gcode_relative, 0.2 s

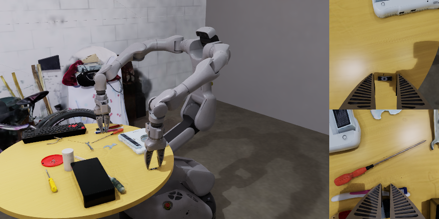R 373 -159 18, 1 6 -100, 99 -16 0, 18. L 312 380 23, -2 -17 -99, -99 14 0, 55. Base. Camera 959 1580 816, -48 -81 -34, -86 51 0

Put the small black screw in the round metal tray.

T1 G91 G1 X0.0 Y-0.1 Z-1.7 A0.0 B0.0 C0.0 S18.7
T2 G91 G1 X0.0 Y0.0 Z0.0 A0.0 B0.0 C0.0 S54.3
